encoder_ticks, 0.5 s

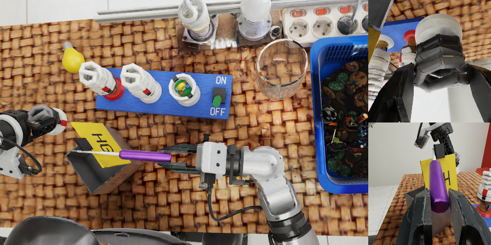R joints -4 -41 2 -29 49 11 64, 182 -42 193, 4 100 8, 100 -4 -1, 18. L joints -136 100 -108 -14 33 -71 -40, 253 209 184, 41 -9 -91, 22 98 0, 52. Camera 145 -202 853, 15 19 -97, 4 -98 -18
2001,1577,2068,1721,2609,2176,2778,18,502,3190,825,1893,2427,1244,1597,52

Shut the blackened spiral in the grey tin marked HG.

2001,1577,2068,1721,2609,2176,2778,3,480,3264,832,1808,2354,1237,1547,40
